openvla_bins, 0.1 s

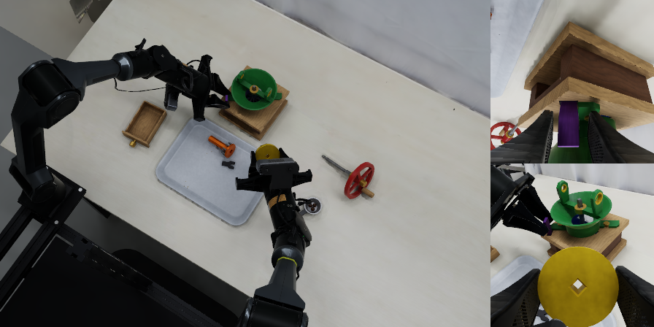R 49 -16 1196, -19 -71 68, 98 -10 17, 56. L -54 -158 1322, 66 28 69, 9 -95 30, 28. Camera 1307, 0 -31 -95

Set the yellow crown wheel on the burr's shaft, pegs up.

123 125 126 130 118 134 116 123 128 118 131 132 132 86
